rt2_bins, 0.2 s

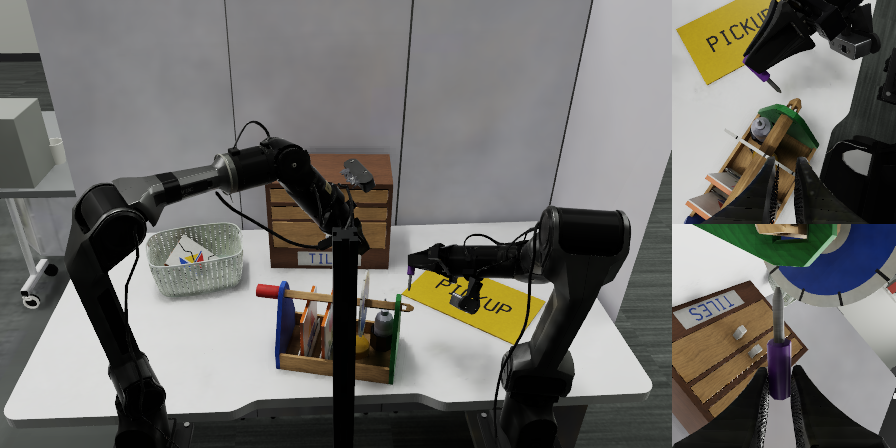R 257 -158 202, 51 79 -34, -50 60 63, 13. L 184 -44 294, 17 -54 -82, -95 -31 1, 9. Camera -657 28 870, 84 -3 -54, -4 -100 0

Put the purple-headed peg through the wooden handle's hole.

0 126 130 125 128 128 128 255 128 128 128 128 128 128 233
